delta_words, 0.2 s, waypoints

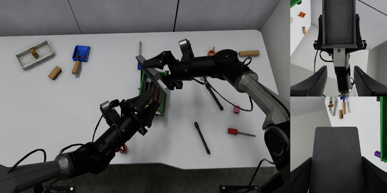R 16 626 354, -90 39 18, 34 90 -25, 68. L 13 593 247, 67 -3 74, -33 -91 25, 44. Camera 853, -1 92 40, 100 1 0

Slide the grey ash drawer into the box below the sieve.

R left 1 up 8 near 1 tipleft 1 close 41 L right 4 up 3 away 1 tipright 1 close 1
